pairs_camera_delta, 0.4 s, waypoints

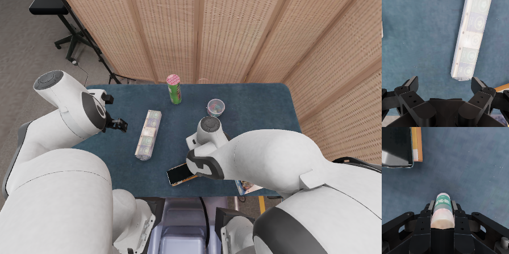R 69 117 829, 1 39 92, -36 -86 37, 23. L -333 15 661, 1 39 92, 100 0 -2, 85. Camera 854, -1 -39 -92

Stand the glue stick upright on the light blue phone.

R: position x=-20 y=-10 z=-84 rotation rx=+0.0 ry=+0.0 rz=+0.0 grip=-23 | L: position x=+0 y=+0 z=+0 grip=+1
